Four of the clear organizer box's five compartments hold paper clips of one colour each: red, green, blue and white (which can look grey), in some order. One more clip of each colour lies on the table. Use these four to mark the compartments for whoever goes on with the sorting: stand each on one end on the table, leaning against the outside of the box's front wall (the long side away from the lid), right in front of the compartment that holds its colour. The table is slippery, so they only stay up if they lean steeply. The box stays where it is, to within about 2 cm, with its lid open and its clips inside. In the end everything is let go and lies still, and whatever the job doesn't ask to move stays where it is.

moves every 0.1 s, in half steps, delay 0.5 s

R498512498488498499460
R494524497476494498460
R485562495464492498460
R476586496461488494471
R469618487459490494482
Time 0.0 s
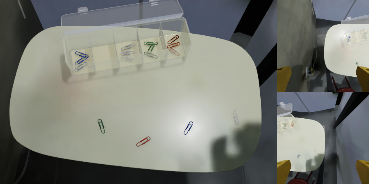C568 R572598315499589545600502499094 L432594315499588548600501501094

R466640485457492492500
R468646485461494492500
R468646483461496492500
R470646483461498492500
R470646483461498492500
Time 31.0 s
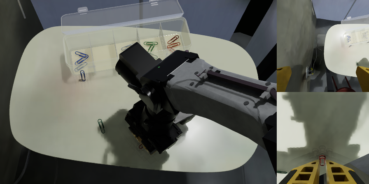C568 R507668290491598485570496428007 L432594315499588548600501501094

R539458584569444467500
R540460578565446467500
R540462572561448470500
R539464568559452472500
R541468562556456474500
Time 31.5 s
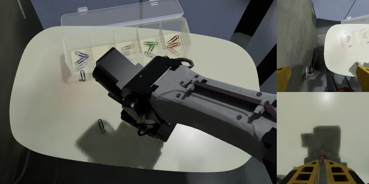C568 R512666304510597524590502457007 L432594315499588548600501501094

R540472556552458475500
R535476549548460477500
R529480543544460479500
R523486532538464480500
R515496525532464483500
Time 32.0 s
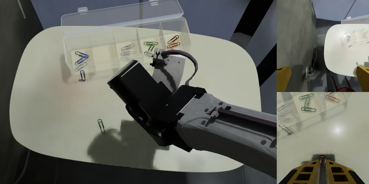C568 R515664318503578562599506488007 L432594315499588548600501501094

R506514523516472484500
R503524528505482485500
R496512521503488490500
R492492517506492495500
R488478515508494501500
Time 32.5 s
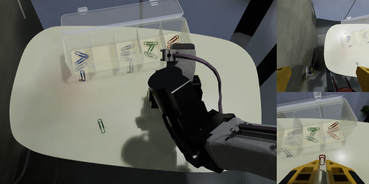C568 R520661328490553584599504510007 L432594315499588548600501501094

R490476517508496503500
R492476517508498503500
R491478515506498501500
R491478513506500501500
R493480513506500503500
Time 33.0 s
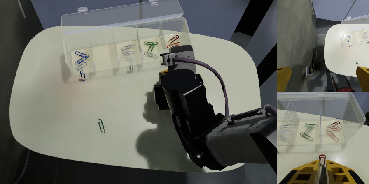C568 R522667330487555582598496518007 L432594315499588548600501501094

R497486506
R498488504
R498490502
R498490504
R498492502
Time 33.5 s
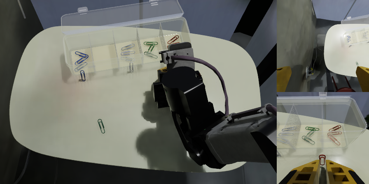C568 R521666331486554583598496519007 L432594315499588548600501501094

R500494502
hold
hold
hold
hold
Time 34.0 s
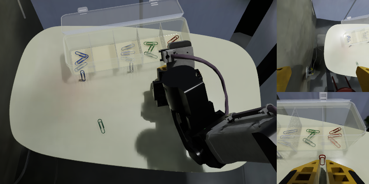C568 R520665332486553584598497519007 L432594315499588548600501501094

R509506505498500500500
R515510510
R517514512496498498500
R515522510492496497500
R513526509490494497500
R513530507490494497500
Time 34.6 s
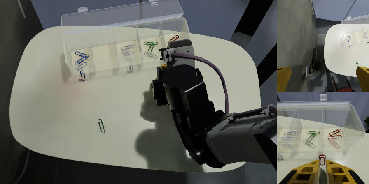C568 R521664332486552584598497518007 L432594315499588548600501501094

R510534501490494497500
R506534499490494497500
R502528498492494497500
R500522498492496497500
R498520496494496497500
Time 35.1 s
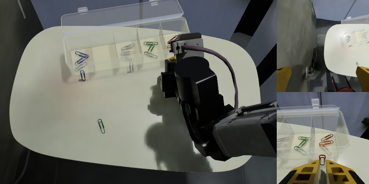C568 R526663336487551585599498516007 L432594315499588548600501501094

R498520496494496499500
R499522494494496497500
R499522494494498497500
R499518494494498499500
R500510496
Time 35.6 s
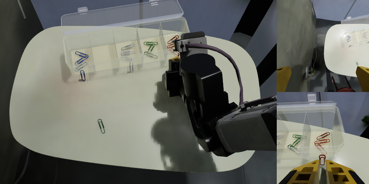C568 R527665337486553584598498518007 L432594315499588548600501501094

R500506498
R502506498
R502504498
hold
hold
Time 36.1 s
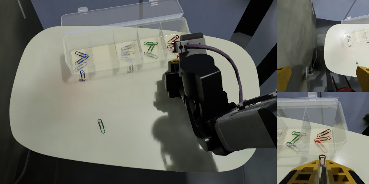C568 R527667337485555582598498519007 L432594315499588548600501501094

hold
hold
R500500500502500500519
R500500500502500500519
R500500500500500500511
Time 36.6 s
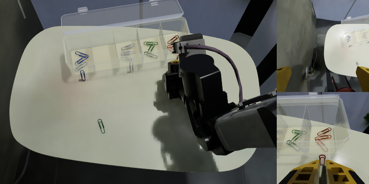C568 R527668336485556582598498519007 L432594315499588548600501501094

hold
hold
hold
R503494486
R507488471
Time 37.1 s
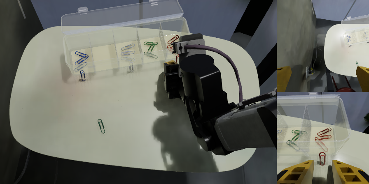C568 R527668336485556582598498519025 L432594315499588548600501501094

R504482461490498497500
R502480458479498496500
R473468449465494496500
R440452448458492498500
R402436450458492502500
R380438448458494504500
R369456441456496503500
R369474437452498501500
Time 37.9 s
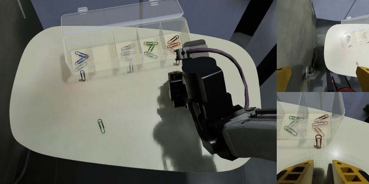C568 R530670327490572569598494521026 L432594315499588548600501501094

R371494435447500495500
R368500433443500494500
R382510444445498494500
R398518450447498493500
R428526463462500498500
